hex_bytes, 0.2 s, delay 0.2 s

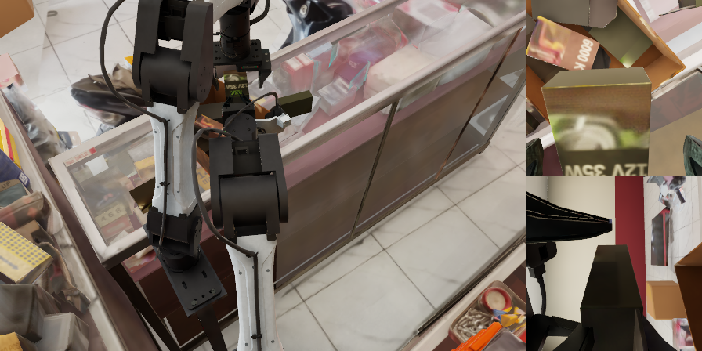R -56 659 647, -10 2 100, 2 100 -2, 21. L -55 644 678, -1 100 2, 100 1 8, 91. Camera 957, 0 83 56, 100 0 0

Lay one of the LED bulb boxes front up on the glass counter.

8008008007FA8057FAE477FE80A7FC800800800116
